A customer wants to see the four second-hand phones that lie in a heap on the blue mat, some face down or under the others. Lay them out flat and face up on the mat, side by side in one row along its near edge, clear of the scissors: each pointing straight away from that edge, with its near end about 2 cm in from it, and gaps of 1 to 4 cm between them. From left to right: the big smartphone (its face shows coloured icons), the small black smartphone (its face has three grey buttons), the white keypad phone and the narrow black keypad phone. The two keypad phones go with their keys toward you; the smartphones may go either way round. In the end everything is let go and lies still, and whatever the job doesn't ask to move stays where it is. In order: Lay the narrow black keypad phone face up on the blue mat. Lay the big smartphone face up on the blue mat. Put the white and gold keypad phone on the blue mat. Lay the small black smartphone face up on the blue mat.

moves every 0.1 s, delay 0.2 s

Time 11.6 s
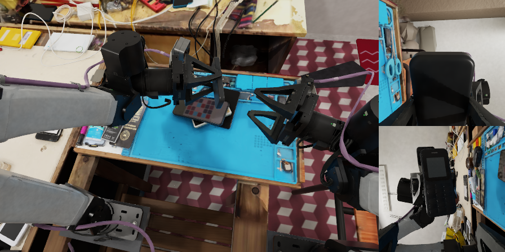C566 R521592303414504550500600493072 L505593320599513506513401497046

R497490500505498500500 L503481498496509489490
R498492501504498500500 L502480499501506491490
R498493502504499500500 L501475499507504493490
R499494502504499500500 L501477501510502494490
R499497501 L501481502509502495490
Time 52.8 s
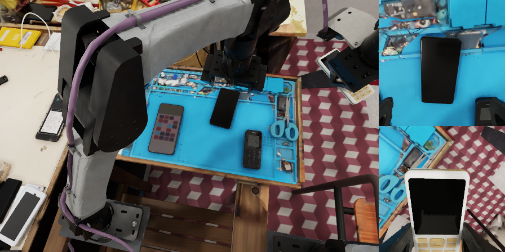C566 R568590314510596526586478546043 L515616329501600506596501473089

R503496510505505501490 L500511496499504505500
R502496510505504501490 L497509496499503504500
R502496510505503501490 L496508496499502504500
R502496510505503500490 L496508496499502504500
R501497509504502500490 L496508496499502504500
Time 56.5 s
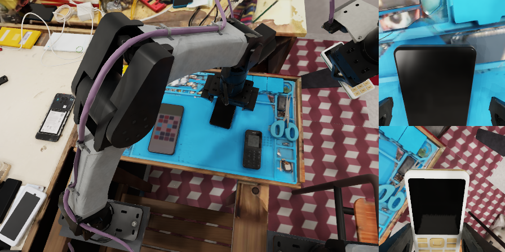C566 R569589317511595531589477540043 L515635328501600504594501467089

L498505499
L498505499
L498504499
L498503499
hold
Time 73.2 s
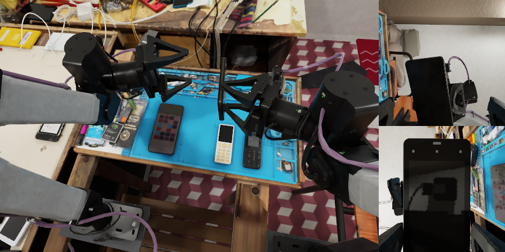C566 R507591307417518553510598482061 L489587325599500510499400502086

R494517492490505482490 L481499513499490500500
R494522492489505479490 L492502507498495500500
R491526491490504475490 L496504503497497500500
R492527491491504473490 L496504503497498500500
R494531492491504472490 L496504503497498500500
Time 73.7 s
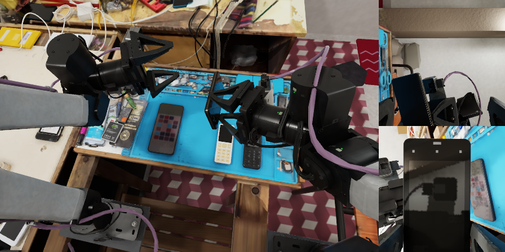C566 R502597304425542552530590469061 L482586328598499521499400500086

R495535493491503470490 L496504503497498500500
R497535493493502470490 L497503502497498500500
R498533493494501470490 L497503502497499500500
R499531494496500470490 L499503501
R499529495497499470490
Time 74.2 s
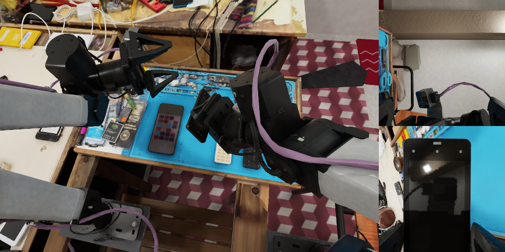C566 R495607300443569545558572463061 L482586329597499522499400501086

R501528495498498470490
R503527495499497469490
R505527495500496469490
R507526496500495469490
R510525496501494469490
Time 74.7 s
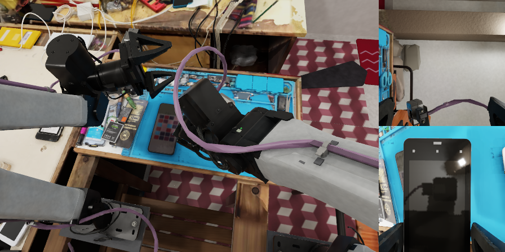C566 R489618298467586540581547466061 L481587329597500523499400503086

R511524497501493469490
R513522498502493469490
R515521498503492469490
R517514498502495476490
R519511498501497482490
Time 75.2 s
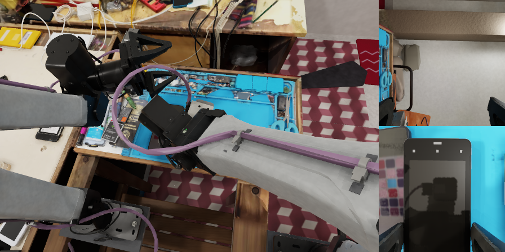C566 R486628297492592539596518477061 L481587329597500523499400503086

R518509500501500488490
R516510500501501490490
R514511500501501491490
R512511499500501492490
R511511499500501493490
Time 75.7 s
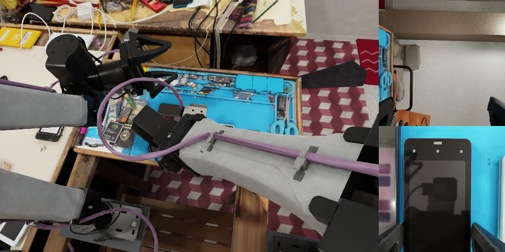C566 R488632297503592540598505483061 L481587329597500523499400503086

R511511498500501494490
R511510498500501495490
R512508498500501495490
R513507497500501494490
R515508496499502494490
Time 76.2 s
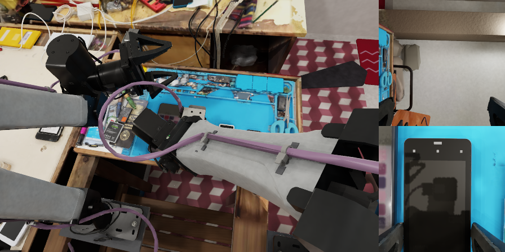C566 R487635297503591541599504483061 L481587329597500523499400503086

R515508495499502493490
R516508495499502493490
R514507495499502494490
R511504496499502495490
R507501498
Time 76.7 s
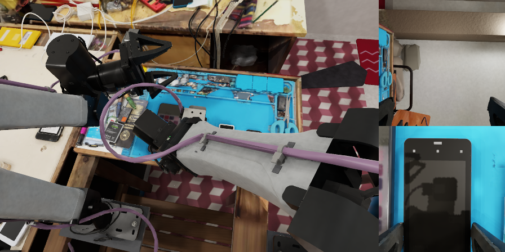C566 R488636297505591541599502483061 L481587329597500523499400503086

R503500499
hold
hold
hold
hold
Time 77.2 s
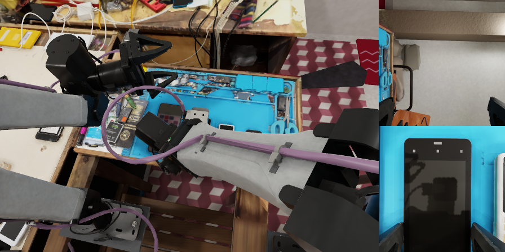C566 R491637297508591541598499482061 L481587329597500523499400503086

R499499500500500501517
R499500500500500501517
R499500500500500501513
hold
hold
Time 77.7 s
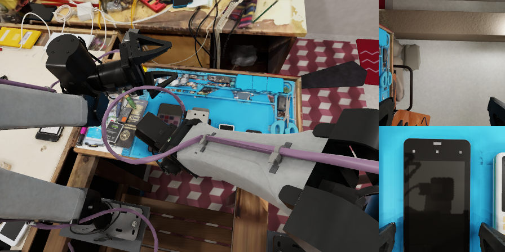C566 R491636296509591541598499482077 L481587329597500523499400503086

hold
R499487500499501501500
R500474500500502501500
R511461501500510501500
R522452502501518502500
R535453501501520502505
R544460501501520500505
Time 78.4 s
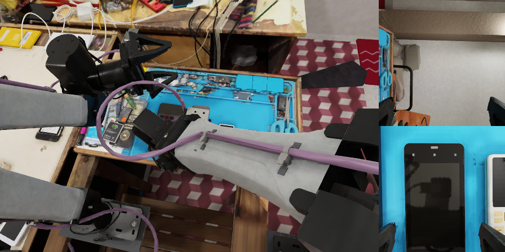C566 R491632296511591540598498478077 L481587329597500523499400503086

R550468500500519499500
R538479498499513498500
R539484497499511498500
R542485496499511498500
R549483497499512499500
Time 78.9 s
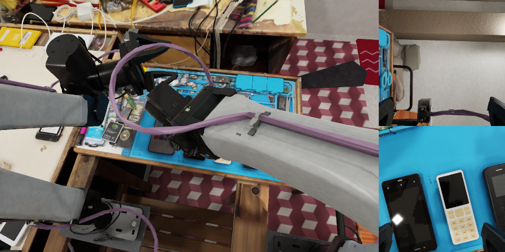C566 R503619298517591538590501457082 L481587329597500523499400503086

R538483498500509500500
R537484498500508500500
R539486497500508499500
R546486497499510499500
R537488496499507499500
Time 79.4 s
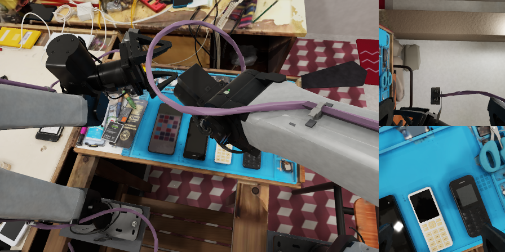C566 R517614299522591535584501445082 L481587329597500523499400503086

R536488496499506499505
R538490496499506499505
R545489496498507499500
R536490496499505499500
R533490495499504499500
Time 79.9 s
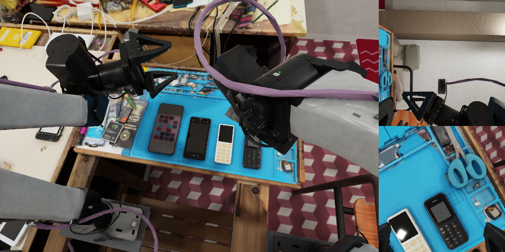C566 R532610300527591532575501434086 L481587329597500523499400503086

R536491495498505499500
R543490495498507500500
R534491495498505500500
R531492495498505500500
R533492495498505501500
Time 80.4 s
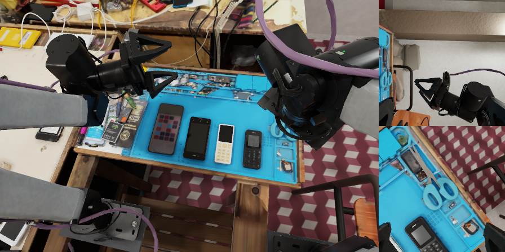C566 R548606301532590528565500424086 L481587329597500523499400503086

R540490497499508501500
R531490498500506501500
R525489499501505502500
R522488501501505502500
R523487502502506502500
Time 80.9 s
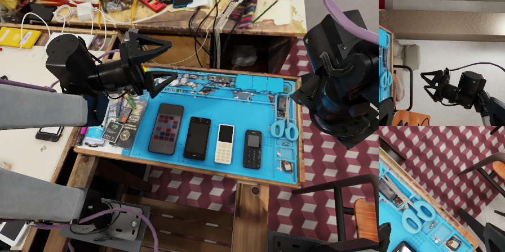C566 R563605300537591521555497417086 L481587329597500523499400503086

R522488502502506502500
R516491501501504502500
R511493501500503502500
R509494501500504502500
R508496501500505502500
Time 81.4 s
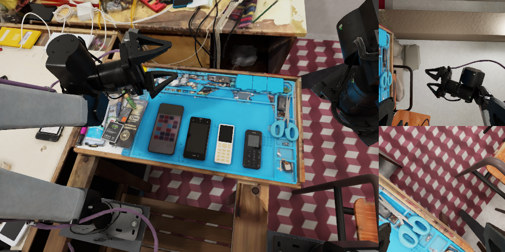C566 R572602300538590519547499412086 L481587329597500523499400503086

R508497501500507502500
R508497501500508502500
R508497501501509501500
R508497500501509501500
R506497499501506501500
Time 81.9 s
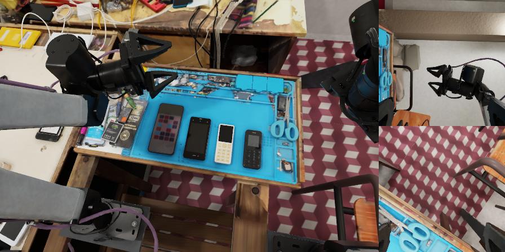C566 R575601301539591516540499408086 L481587329597500523499400503086

R504497500500504501500
R502497500
R502497500
R502497500
R502497500
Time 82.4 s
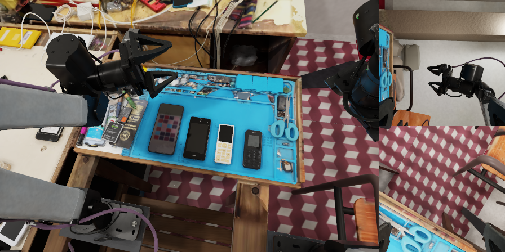C566 R576601301539591514535499406086 L481587329597500523499400503086

R501498500
hold
hold
hold
hold
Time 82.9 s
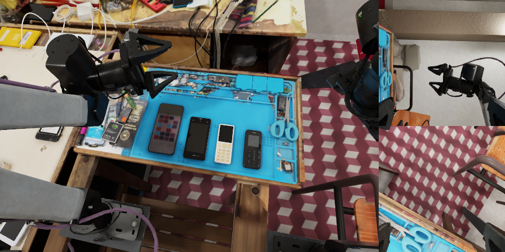C566 R577600301539591513534499406086 L481587329597500523499400503086

hold
hold
hold
hold
hold
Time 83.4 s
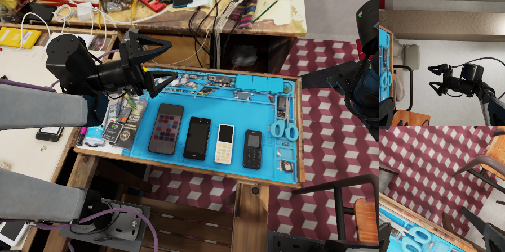C566 R577600301539591513534499406086 L481587329597500523499400503086

hold
hold
hold
hold
hold
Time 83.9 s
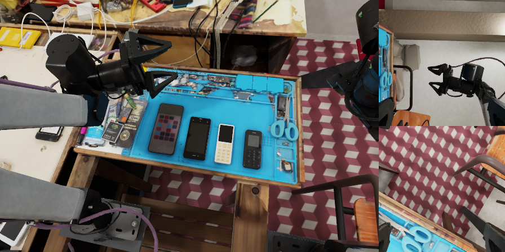C566 R577600301539591513534499406086 L481587329597500523499400503086

done
